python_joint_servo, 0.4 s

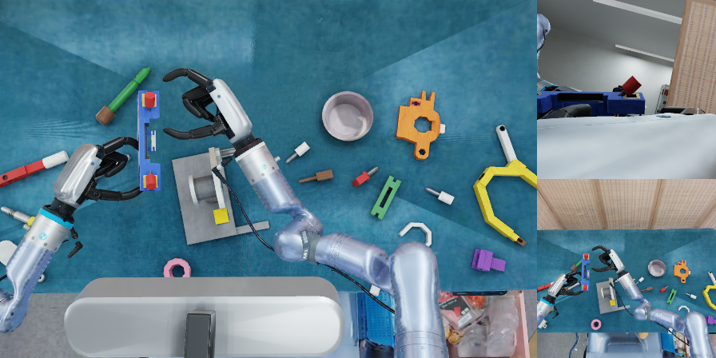R joints 68 -112 36 -61 -68 53 46, 492 131 323, -9 93 36, 97 0 25, 74, tips -22 79 133, -34 137 146, -35 76 91, -47 74 74, -61 70 60. L joints -30 -66 -7 -97 88 65 -44, 396 190 263, 4 -98 -17, 96 0 27, 57, tips 12 87 130, 30 130 150, 31 83 91, 43 84 73, 56 79 58. Camera 235 -33 1152, 16 0 -99, 1 -100 0
right.servo_j([1.189, -1.960, 0.634, -1.072, -1.190, 0.923, 0.799])
right.gripper.move(0.074)
right.move_thumb(-0.022, 0.079, 0.133)
right.move_index(-0.034, 0.137, 0.146)
right.move_middle(-0.035, 0.076, 0.091)
right.move_ring(-0.047, 0.074, 0.074)
right.move_little(-0.061, 0.070, 0.060)
left.servo_j([-0.529, -1.145, -0.126, -1.687, 1.535, 1.141, -0.766])
left.gripper.move(0.057)
left.move_thumb(0.012, 0.087, 0.130)
left.move_index(0.030, 0.130, 0.150)
left.move_middle(0.031, 0.083, 0.091)
left.move_ring(0.043, 0.084, 0.073)
left.move_little(0.056, 0.079, 0.058)

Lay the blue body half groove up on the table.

right.servo_j([1.225, -1.963, 0.639, -1.082, -1.127, 0.920, 0.766])
right.gripper.move(0.071)
left.gripper.move(0.012)
